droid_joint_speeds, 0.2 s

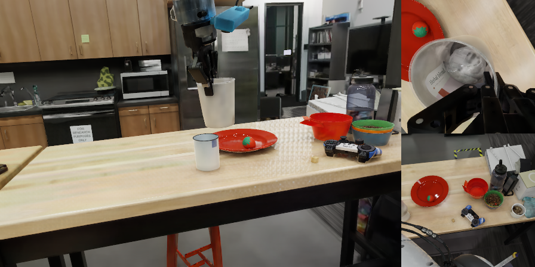R joints 19 4 8 -90 -16 96 -3, 556 203 234, 12 -24 -96, -50 83 -26, 8. Camera 3 605 314, 80 -53 -27, -57 -82 -7

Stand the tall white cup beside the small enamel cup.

[0.10, 0.18, 0.07, 0.28, -0.02, -0.11, 0.05, 0.92]
